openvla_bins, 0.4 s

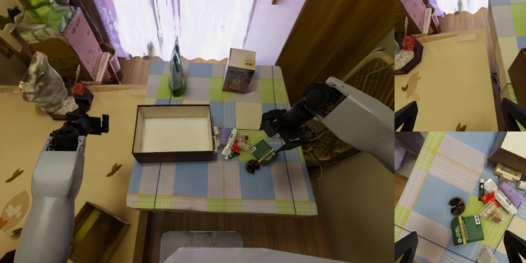R 244 25 650, -33 56 76, -41 -81 42, 89. L -395 -57 753, -9 -40 91, 99 10 14, 89. Base. Head 0 62. Camera 860, 2 -47 -88

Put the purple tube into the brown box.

128 128 128 128 128 128 252 128 128 128 128 128 128 251 144 128 128 128 128
